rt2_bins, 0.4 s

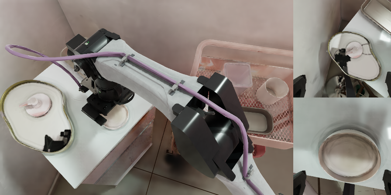R 282 67 49, -16 7 -98, 79 -58 -17, 90. L 271 356 302, 46 1 -89, -1 -100 -1, 90. Camera 83 -38 607, 40 1 -92, 2 -100 -1

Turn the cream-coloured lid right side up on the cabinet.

0 127 128 126 128 128 128 0 128 128 128 128 128 128 0
